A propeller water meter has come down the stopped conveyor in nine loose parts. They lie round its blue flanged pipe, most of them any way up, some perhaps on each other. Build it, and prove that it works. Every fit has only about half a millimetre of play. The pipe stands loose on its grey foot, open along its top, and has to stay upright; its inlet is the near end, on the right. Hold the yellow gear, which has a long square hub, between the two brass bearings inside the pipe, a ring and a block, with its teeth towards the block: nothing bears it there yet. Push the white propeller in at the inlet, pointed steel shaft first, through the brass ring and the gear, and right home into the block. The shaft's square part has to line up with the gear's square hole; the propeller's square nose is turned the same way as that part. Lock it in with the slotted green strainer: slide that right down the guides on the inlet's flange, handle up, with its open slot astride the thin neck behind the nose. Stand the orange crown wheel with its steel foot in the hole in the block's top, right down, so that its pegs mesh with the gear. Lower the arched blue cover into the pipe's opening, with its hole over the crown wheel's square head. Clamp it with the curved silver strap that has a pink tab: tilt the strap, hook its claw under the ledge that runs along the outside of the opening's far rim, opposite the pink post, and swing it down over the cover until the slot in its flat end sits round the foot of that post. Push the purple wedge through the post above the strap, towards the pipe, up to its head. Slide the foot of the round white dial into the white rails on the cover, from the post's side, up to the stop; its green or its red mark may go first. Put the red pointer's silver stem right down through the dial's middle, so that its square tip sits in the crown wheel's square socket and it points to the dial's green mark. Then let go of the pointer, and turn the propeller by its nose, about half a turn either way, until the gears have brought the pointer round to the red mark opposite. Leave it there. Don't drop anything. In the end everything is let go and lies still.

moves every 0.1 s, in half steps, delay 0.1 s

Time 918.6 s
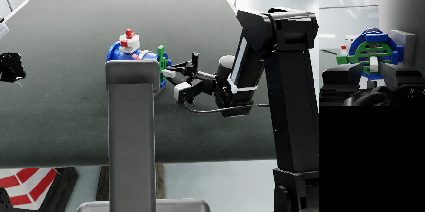C541 R501602408411501546498600494028 L410580374513576564403498523059

R498506504496502502473
R500508502498502500485
R500500504502502500493
R502500504502502500493
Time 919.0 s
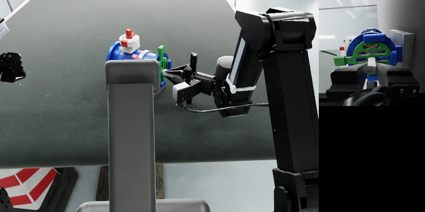C541 R501603408411501546497600492015 L410580374513576564403498523059

R502502504502502500493
R500500504483502509490
R502500504465502520490
R502500502436502536490
